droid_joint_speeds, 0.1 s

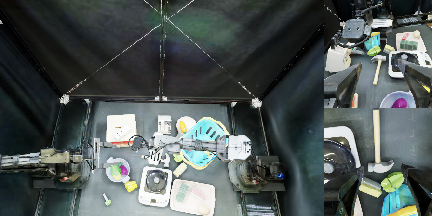R joints -9 26 -17 -1 77 4, 70 15 117, 2 5 -100, 98 -19 1, 59. L joints 13 -57 76 37 -14 -28, 35 194 217, 7 -98 -16, -99 -5 -11, 59. Camera -217 8 1239, 44 -1 -90, 1 -100 2

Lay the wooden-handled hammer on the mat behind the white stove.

[0.01, 0.00, -0.03, 0.00, 0.03, 0.00, 0.00, 0.00, 0.00, 0.00, 0.00, 0.00, 0.00, 0.00]
